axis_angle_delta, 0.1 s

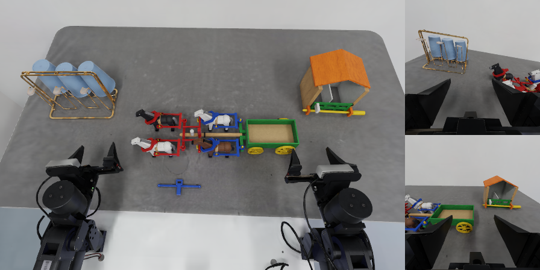R 237 -293 128, 97 6 -22, 6 -100 -1, 91. L 237 300 120, 97 4 -23, 7 -99 16, 91. Camera 3 -16 717, 43 3 -90, 3 -100 -2

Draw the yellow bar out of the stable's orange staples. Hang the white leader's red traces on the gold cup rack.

right position: 0.6 -0.9 -0.2; rotation: -0.85 0.26 0.46 3.7; gripper: 8.4
left position: 0.1 -0.8 0.3; rotation: -0.48 0.56 0.68 3.9
